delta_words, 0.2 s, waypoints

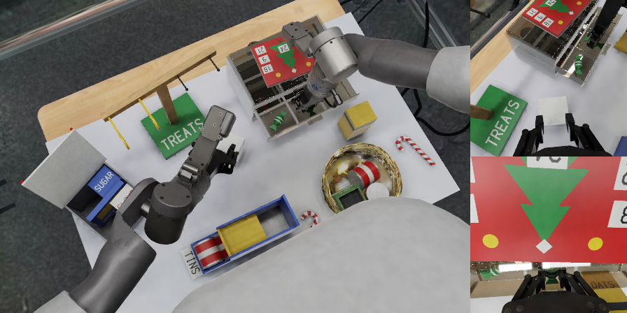R 161 955 383, -2 100 5, 89 0 45, 17. L -24 868 265, 31 71 64, 90 0 -44, 31. Camera 1012, 0 96 27, 100 0 0

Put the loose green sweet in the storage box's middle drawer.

R right 0 tipaway 0 open 14 L right 2 down 7 away 3 tipaway 0 open 41
